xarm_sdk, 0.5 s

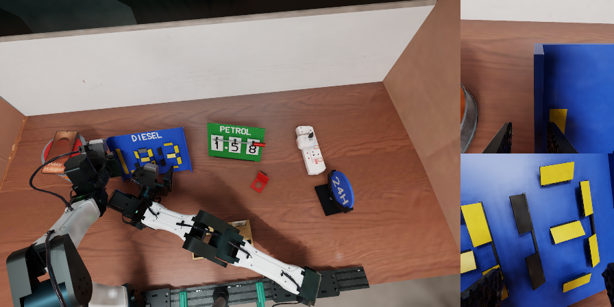R 416 173 79, 92 -32 -21, -32 -95 4, 69. L 461 338 130, 87 4 -50, 5 -100 0, 22. Camera 49 -50 878, 45 -3 -89, -10 -99 -2
right.set_servo_cartesian([415.9, 173.3, 79.1, 169.7, -77.5, -8.5])
right.set_gripper_position(618)
left.set_servo_cartesian([461.3, 338.3, 130.2, -179.8, -60.1, 2.6])
left.set_gripper_position(193)

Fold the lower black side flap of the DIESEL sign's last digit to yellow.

right.set_servo_cartesian([424.4, 159.6, 62.5, 160.2, -75.2, 0.6])
left.set_servo_cartesian([467.2, 334.9, 126.1, -179.8, -59.9, 2.7])
left.set_gripper_position(189)
